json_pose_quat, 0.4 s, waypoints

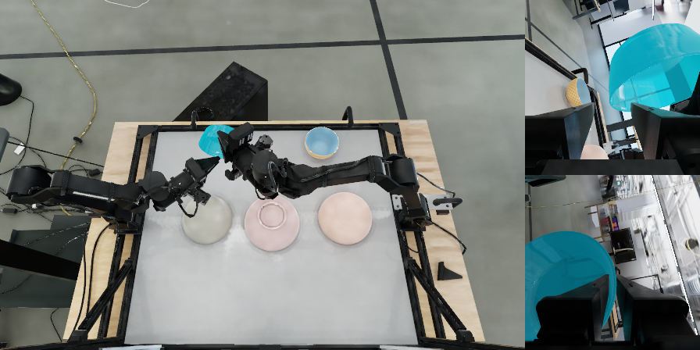R 137 124 330, 76 65 1, 13 -16 98, 6. L 122 153 219, 63 -77 -4, -23 -24 94, 37. Camera -297 5 1016, 42 1 -91, -1 -100 -2
{"right": {"position": [0.137, 0.124, 0.330], "rotation": [0.225, 0.358, 0.606, 0.674], "gripper": 0.006}, "left": {"position": [0.122, 0.153, 0.219], "rotation": [0.605, 0.710, 0.126, 0.338], "gripper": 0.037}}

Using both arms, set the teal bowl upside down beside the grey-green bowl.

{"right": {"position": [0.140, 0.123, 0.320], "rotation": [0.231, 0.318, 0.631, 0.669], "gripper": 0.000}, "left": {"position": [0.105, 0.164, 0.227], "rotation": [0.618, 0.705, 0.152, 0.313], "gripper": 0.038}}
